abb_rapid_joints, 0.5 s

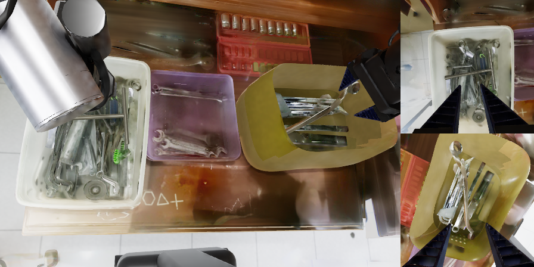R joints -101 -75 87 -112 -94 82 36, 358 -248 224, 8 -21 -97, -90 -43 2, 59. L joints -50 87 -46 -127 72 72 34, 365 277 183, 33 -2 -94, -5 -100 0, 34. Camera 145 202 717, 26 -24 -94, -4 -97 24
T_ROB_R: MoveAbsJ [-101.5,-74.8,87.3,-112.5,-94.3,82.0,35.6], vmax, fine, tool0;
T_ROB_R: g_MoveTo 58.9;
T_ROB_L: MoveAbsJ [-50.2,87.2,-45.6,-126.8,72.0,72.5,34.2], vmax, fine, tool0;
T_ROB_L: g_MoveTo 34.5;

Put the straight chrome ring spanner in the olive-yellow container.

T_ROB_R: MoveAbsJ [-102.7,-75.3,86.5,-112.4,-95.1,82.9,35.2], vmax, fine, tool0;
T_ROB_R: g_MoveTo 59.9;
T_ROB_L: g_MoveTo 34.6;
